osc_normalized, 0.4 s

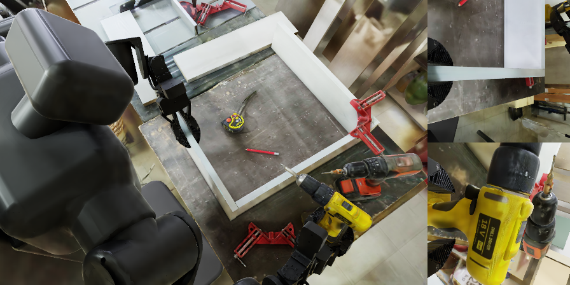R 397 -396 99, 91 3 -42, 17 -94 30, 64. L 251 33 103, -12 -72 -69, -99 16 0, 19. Camera 52 -307 950, 27 32 -91, 77 -64 0

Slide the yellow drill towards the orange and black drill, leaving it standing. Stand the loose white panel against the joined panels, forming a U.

[-0.236, -0.004, 0.105, -0.052, 0.101, 0.201, -0.24, 0.000, 0.000, 0.000, 0.000, 0.000, 0.000, 1.00]
